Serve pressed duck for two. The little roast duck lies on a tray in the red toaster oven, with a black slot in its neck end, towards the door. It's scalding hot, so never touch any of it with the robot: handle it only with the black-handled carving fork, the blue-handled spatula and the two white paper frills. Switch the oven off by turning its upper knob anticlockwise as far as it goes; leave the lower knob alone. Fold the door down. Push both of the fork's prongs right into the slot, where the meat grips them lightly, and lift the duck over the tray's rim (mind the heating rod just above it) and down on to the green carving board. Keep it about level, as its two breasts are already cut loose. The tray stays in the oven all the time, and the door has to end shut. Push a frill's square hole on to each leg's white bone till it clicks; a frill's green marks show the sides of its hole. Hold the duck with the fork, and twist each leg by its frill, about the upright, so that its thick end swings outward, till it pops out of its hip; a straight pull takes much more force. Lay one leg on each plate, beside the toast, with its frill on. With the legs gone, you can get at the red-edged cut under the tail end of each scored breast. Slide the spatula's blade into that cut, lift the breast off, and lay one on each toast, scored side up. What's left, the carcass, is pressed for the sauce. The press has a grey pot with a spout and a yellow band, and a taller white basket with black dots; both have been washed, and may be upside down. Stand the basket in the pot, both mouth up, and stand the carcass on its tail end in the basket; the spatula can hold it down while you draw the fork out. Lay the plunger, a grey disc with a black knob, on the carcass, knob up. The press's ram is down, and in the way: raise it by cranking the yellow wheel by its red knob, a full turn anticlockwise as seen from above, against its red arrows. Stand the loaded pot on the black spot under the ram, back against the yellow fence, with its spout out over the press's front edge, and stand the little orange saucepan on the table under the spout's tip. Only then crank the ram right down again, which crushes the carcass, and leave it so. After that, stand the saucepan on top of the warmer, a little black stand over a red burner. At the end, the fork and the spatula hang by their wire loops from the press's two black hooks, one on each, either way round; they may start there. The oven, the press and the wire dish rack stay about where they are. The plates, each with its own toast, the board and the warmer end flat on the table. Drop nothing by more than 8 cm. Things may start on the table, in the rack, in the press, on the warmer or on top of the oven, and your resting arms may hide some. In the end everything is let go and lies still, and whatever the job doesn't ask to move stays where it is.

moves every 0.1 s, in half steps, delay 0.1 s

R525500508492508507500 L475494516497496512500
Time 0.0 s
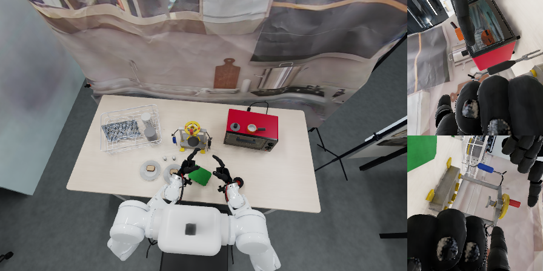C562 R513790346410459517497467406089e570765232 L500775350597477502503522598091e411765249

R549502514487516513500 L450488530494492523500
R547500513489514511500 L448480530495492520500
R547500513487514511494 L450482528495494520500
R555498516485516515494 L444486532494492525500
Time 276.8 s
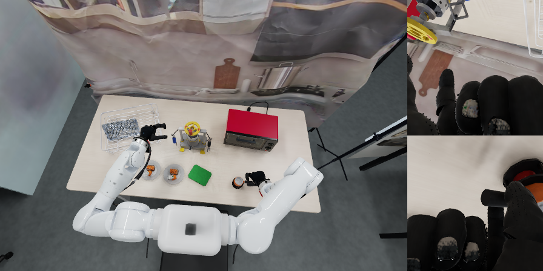C562 R570812332440579488487476404012e596691307 L447753387581557516481500598039e379743271

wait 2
R498500500500500500514
hold
R500500500500500500514
R500500500500500500505
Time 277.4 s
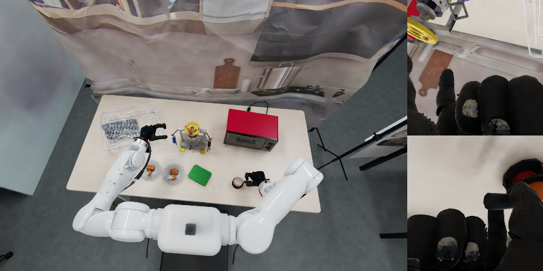C562 R570812332440579488487476404019e596691307 L447753387581557516481500598039e379743271

R500500500500500500515
R500498498500500500514
R516480501500500500507
R530462504
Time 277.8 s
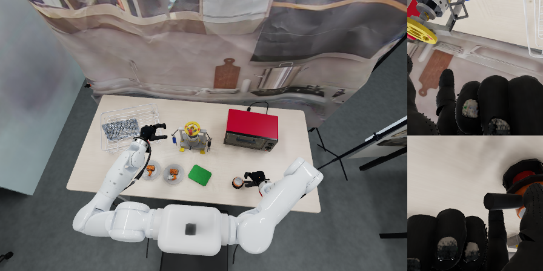C562 R570811332440579488487476404035e595690306 L447753387581557516481500598039e379743271

R542448505
R548444502
R556438500
R560432496
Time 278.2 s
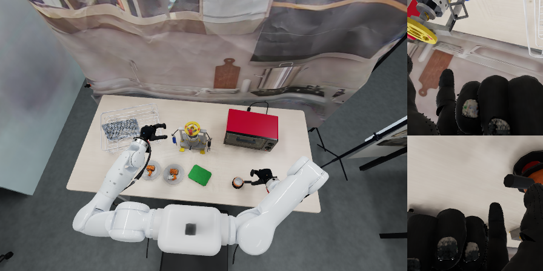C562 R579801333440579488487476404036e595681304 L447753387581557516481500598039e379743271

R538456497
R514484499
hold
hold
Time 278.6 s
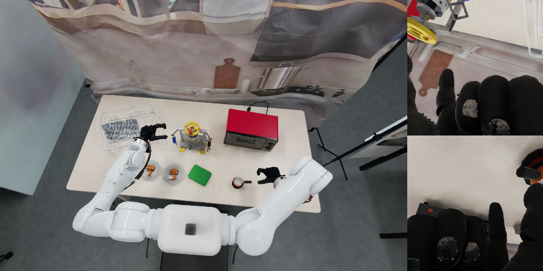C562 R585795333441580488487476404036e593674302 L447753387581557516481500598039e379743271

hold
hold
hold
hold
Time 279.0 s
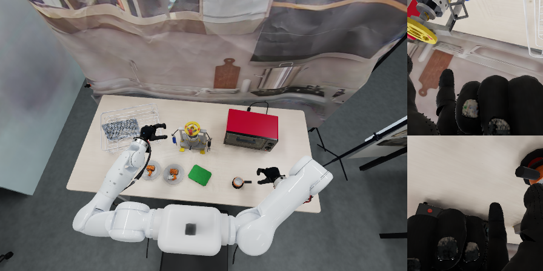C562 R585794333440579488487476404036e593674302 L447753387581557516481500598039e379743271

hold
hold
hold
hold
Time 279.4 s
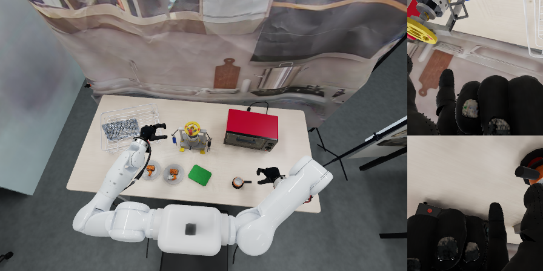C562 R585794332440579488487476404036e593674302 L447753387581557516481500598039e379743271

hold
hold
hold
hold
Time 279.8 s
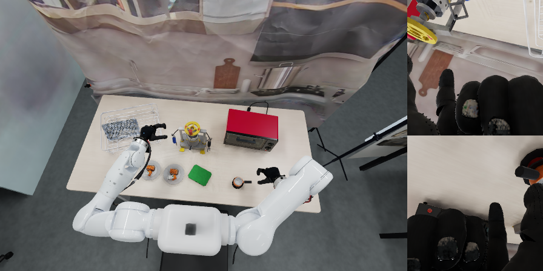C562 R585794332440579488487476404036e593674302 L447753387581557516481500598039e379743271

done
